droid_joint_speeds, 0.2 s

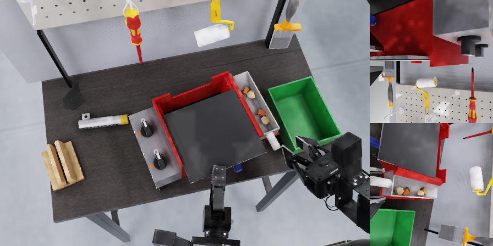R joints 33 -62 20 -122 -47 1 -23, 346 -254 172, 82 25 -51, 29 -96 0, 35. L joints 0 7 -75 -78 116 -52 -30, 337 -82 138, 95 -32 -1, 1 0 100, 21. Camera 142 44 953, 38 -10 -92, -25 -97 0

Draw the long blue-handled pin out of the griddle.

[0.00, 0.00, 0.00, 0.00, 0.00, 0.00, 0.00, 0.66, -0.12, -0.01, 0.07, 0.06, 0.06, 0.09, 0.03, 0.80]
